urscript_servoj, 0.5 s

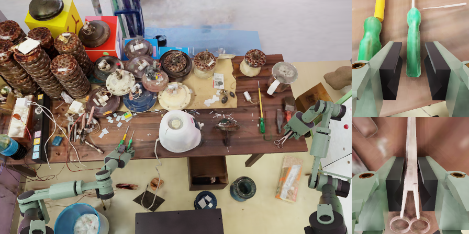R joints 127 -63 -64 -62 15 110 33, 517 -603 18, -1 0 -100, -78 -63 0, 13. L joints 59 66 -26 -111 -7 79 -71, 479 248 26, 56 -15 -81, -26 -96 -1, 21. Camera 63 15 1348, 40 -2 -91, -5 -100 0
servoj([2.2188, -1.0911, -1.1251, -1.0734, 0.2598, 1.9264, 0.5727]) # right
rq_move(212) # right
servoj([1.0251, 1.1523, -0.4514, -1.9418, -0.1238, 1.3739, -1.2352]) # left
rq_move(182) # left

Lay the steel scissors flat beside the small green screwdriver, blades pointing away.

servoj([2.2994, -1.1121, -1.1587, -1.2849, 0.2547, 2.1707, 0.6688]) # right
rq_move(246) # right
servoj([0.9047, 1.2356, -0.5000, -2.1572, -0.2472, 1.6632, -1.1486]) # left
rq_move(119) # left
